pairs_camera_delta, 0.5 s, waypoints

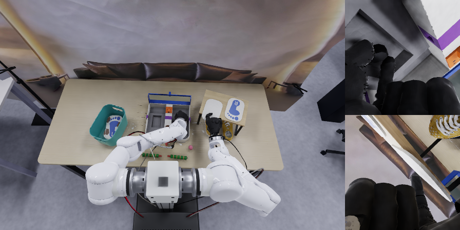R 259 35 1267, 10 -21 97, -12 97 22, 63, tips -62 -102 199, -42 -181 205, -42 -128 96, -29 -131 86, -8 -124 84. L 57 55 1412, -1 49 87, 10 -86 49, 21, tips -12 139 198, -9 162 184, -28 134 93, -16 135 89, 2 128 78. Camera 1279, 1 -49 -87

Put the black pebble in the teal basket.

R: position x=-7 y=+14 z=-9 grip=+2 thumb thumb_x=+0 thumb_y=+0 thumb_z=+0 index index_x=+1 index_y=+1 index_z=+0 little little_x=+0 little_y=+0 little_z=+0 | L: position x=+0 y=-7 z=-15 grip=-21
